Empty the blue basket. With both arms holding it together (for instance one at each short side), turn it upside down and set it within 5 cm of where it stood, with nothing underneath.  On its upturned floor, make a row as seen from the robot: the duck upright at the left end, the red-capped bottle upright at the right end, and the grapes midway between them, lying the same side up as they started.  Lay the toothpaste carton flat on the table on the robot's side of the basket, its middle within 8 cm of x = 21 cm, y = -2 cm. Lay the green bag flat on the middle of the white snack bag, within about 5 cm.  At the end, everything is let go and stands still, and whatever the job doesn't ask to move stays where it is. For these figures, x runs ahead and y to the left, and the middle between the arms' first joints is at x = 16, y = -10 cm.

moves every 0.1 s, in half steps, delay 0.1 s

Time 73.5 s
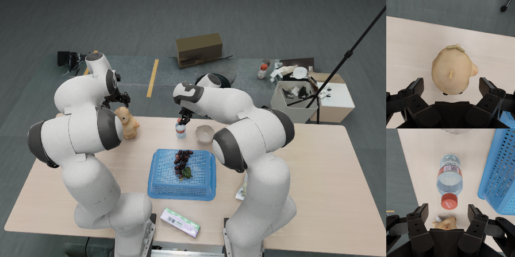C557 R478742421452588502496501400062e536626323 L398732431500600500599500510085e423621324

hold
hold
hold
hold
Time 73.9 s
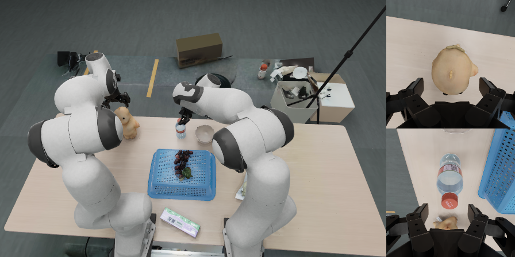C557 R478742421452588502495500400062e536627324 L398732431500600500599500510085e423622325

hold
R496510498 L500516500
R490520496 L500534500
R490530496 L500550500500498500500
R488536499 L500562498
R492534502 L502562494
R496530506 L502556492
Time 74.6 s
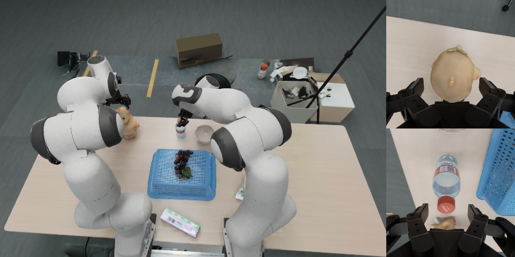C557 R477746420452588500495498400062e535628325 L397738432499600500599501510085e423623328

R498522506 L504540492
R498516508506498502500 L504526492
R500508508506498502500 L506512492
R500504508506498502500 L506504492
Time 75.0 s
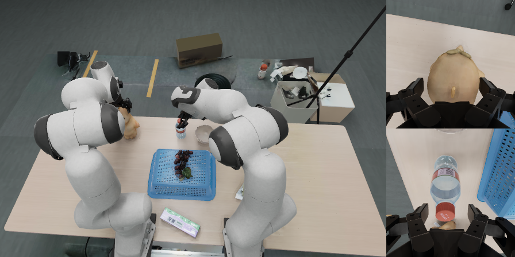C557 R476749420452588500494497400062e534629327 L397744432499600499599501511085e423624331

R500502508506498500460 L506502492502498498460
R500502506506498500460 L506502492502498498460
R502502506506496500460 L506502492502500498461
R502504506506496500463 L504502492502500498470
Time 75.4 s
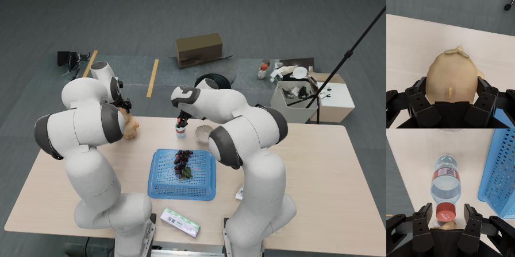C557 R476749420452588500494497400046e534629327 L397744433499600500599501511068e423625331

R502504506506496500472 L503504488500500498479
R502504506506496500480 L505504488500500498480
R502504504506496500483 L505504488500500498480
R502504504506496500483 L505504488
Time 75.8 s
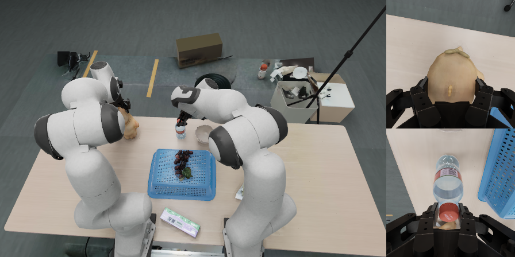C557 R476749420452588500494497400030e534629327 L397744433499600500599501511063e423625331

R502452504506498500483 L505452488
R502398504 L505400488
R504348502 L505350488
R506312494 L503312488
